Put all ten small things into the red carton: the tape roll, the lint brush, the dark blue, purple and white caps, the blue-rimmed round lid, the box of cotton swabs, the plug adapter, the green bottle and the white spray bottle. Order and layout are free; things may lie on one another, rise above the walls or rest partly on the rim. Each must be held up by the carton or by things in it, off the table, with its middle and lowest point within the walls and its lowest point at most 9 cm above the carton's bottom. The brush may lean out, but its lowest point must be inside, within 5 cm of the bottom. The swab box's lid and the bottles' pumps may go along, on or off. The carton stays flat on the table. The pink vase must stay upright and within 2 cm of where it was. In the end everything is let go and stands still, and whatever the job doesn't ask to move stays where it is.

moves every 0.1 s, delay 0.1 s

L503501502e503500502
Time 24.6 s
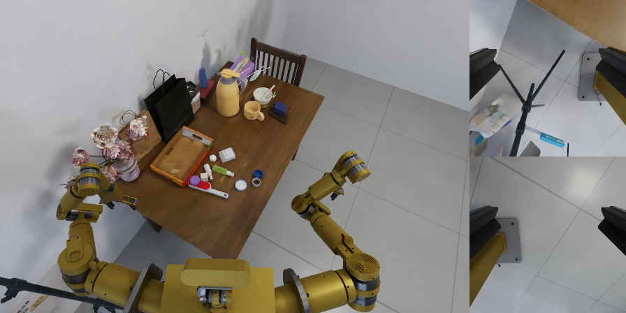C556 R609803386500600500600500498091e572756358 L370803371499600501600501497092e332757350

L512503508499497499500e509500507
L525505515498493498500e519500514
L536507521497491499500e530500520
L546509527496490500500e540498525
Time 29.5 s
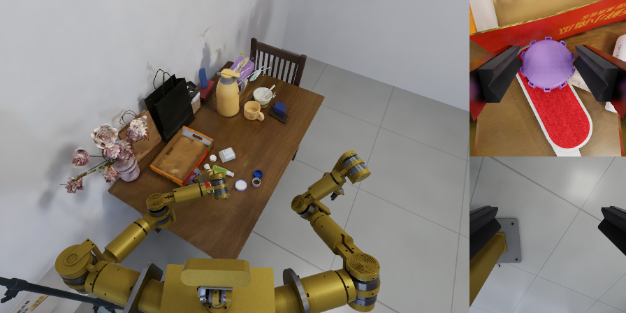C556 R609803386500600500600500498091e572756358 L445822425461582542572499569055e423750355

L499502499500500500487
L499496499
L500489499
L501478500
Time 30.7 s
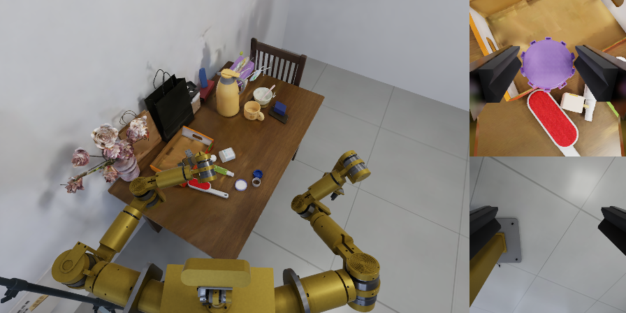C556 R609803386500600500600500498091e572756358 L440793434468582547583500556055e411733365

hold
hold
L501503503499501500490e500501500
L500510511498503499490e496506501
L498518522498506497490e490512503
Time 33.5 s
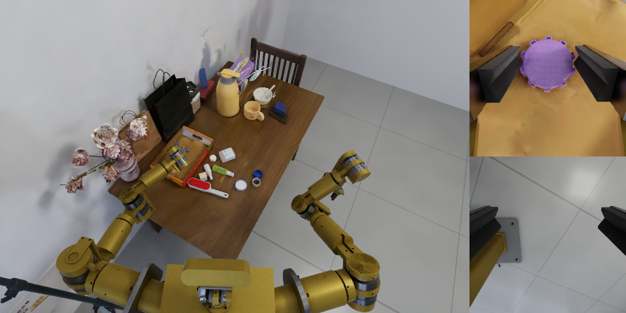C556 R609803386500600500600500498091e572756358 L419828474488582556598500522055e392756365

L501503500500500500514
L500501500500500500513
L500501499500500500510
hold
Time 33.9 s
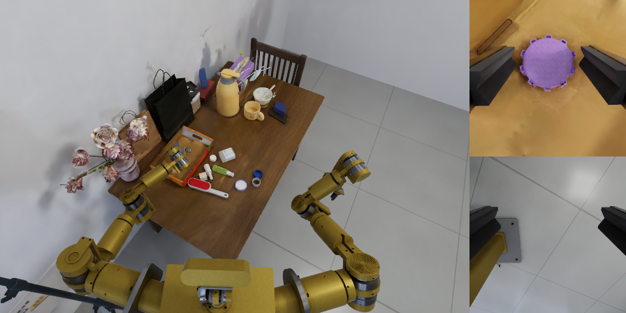C556 R609803386500600500600500498091e572756358 L419830474488582556598500522066e393757365

hold
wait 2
L500494500
L500488500
L501477501
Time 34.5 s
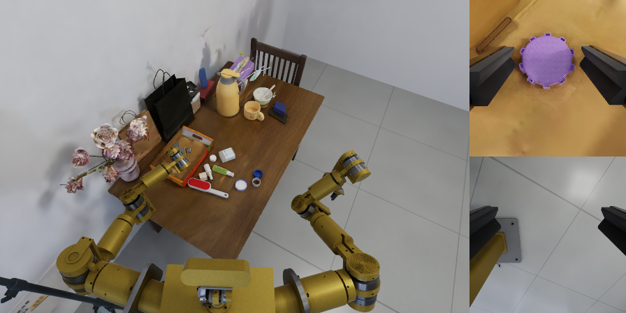C556 R609803386500600500600500498091e572756358 L419829473488582555598500522066e392756365

L500469501
L506463499501503500500
L513460497503505499500
L518459496504507499507
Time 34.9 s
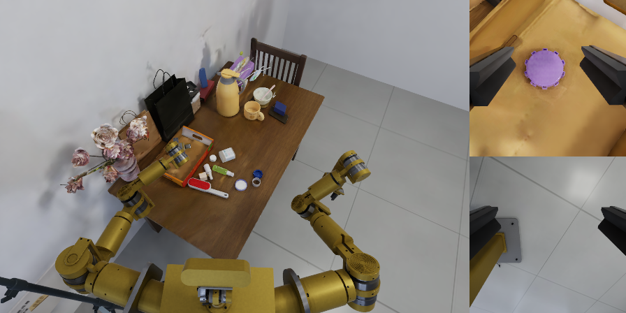C556 R609803386500600500600500498091e572756358 L421816472489582556598500519066e390752367

L520460494504509499507
L523460493504510499505
L525459492504511499500
L514476496503506499500
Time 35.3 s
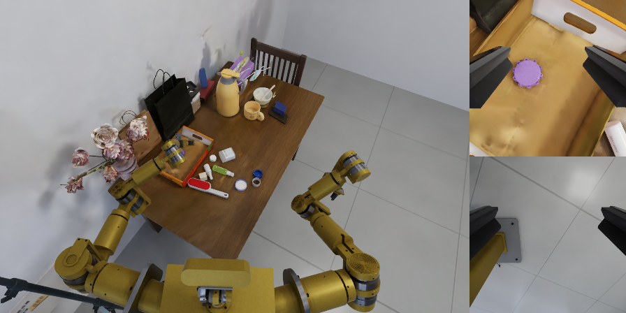C556 R609803386500600500600500498091e572756358 L430799469499579561600498505072e386749368

L502493500
hold
hold
hold
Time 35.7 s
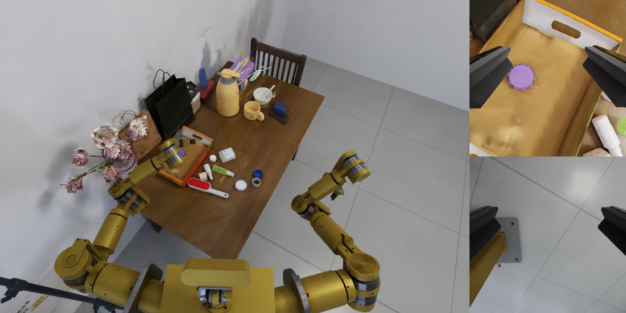C556 R609803386500600500600500498091e572756358 L433795468501578563600497501072e385749368

L510504501501502500500e504502499
L536515502503507501500e515510496
L572529498506514502500e530521491
L607540486509520502500e541530484
L631547466509525501500e547535477
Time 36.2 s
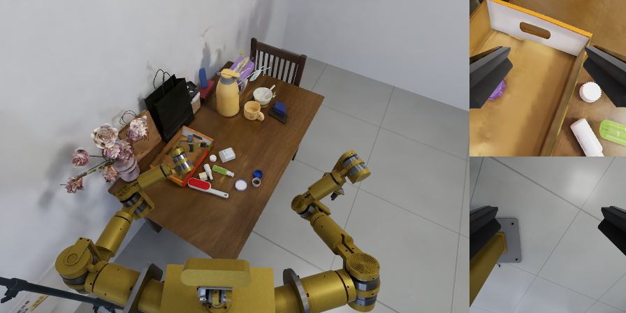C556 R609803386500600500600500498091e572756358 L454802469510572569599499487072e392754365

L646547445509529499500e548537471
L646541427508530497500e546534467
L632534416506528496500e540529466
L603523421504523496500e531521471
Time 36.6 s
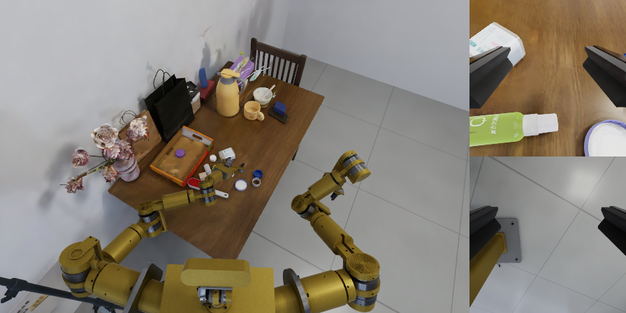C556 R609803386500600500600500498091e572756358 L512817445540561568586501449072e410768354

L562514445502514498500e518513481
L524506477500505499500e508505492
L505502494
hold
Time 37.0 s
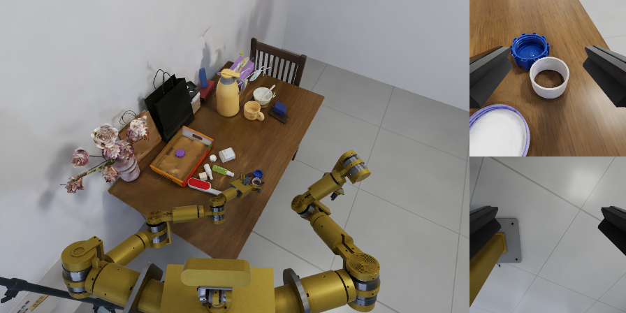C556 R609803386500600500600500498091e572756358 L534822426554558562576500435072e418773346

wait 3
L500504499
L501509498
L500511499
L500510499e498499502
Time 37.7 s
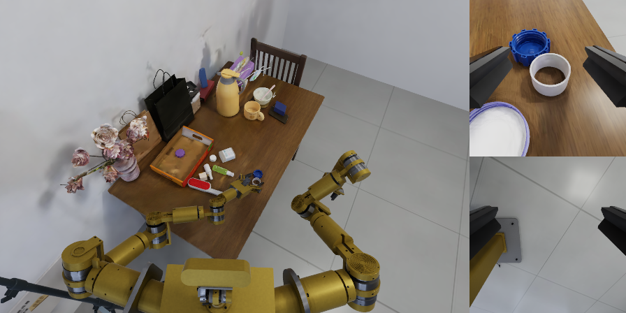C556 R609803386500600500600500498091e572756358 L534824426554558562576500435072e418773346

L500510499e498497504
L499509501
L499507501
L499506500
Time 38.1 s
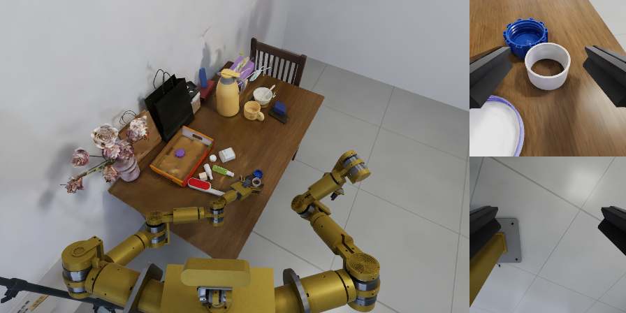C556 R609803386500600500600500498091e572756358 L534828426554558562576500435072e418773346

L500504500500501500462
L500501500500501500462
L499500500500500500473
L500500500500500500492
